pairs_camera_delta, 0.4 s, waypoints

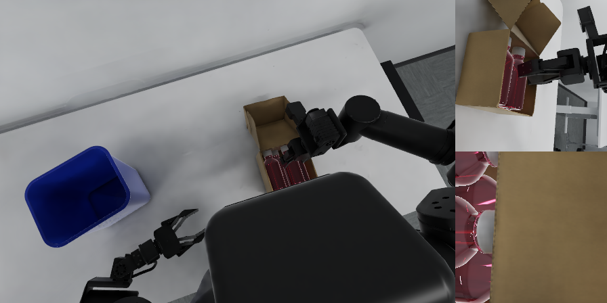R 219 33 773, -7 44 89, 95 -23 20, 61. L -79 196 649, 81 -41 42, 52 83 -19, 50. Camera 859, 0 -22 -97

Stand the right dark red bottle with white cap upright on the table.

R: position x=-6 y=+7 z=+28 rotation rx=+0.0 ry=-0.1 rz=+0.0 grip=+1 | L: position x=+0 y=+0 z=+0 rotation rx=-0.1 ry=+0.0 rz=+0.0 grip=+1
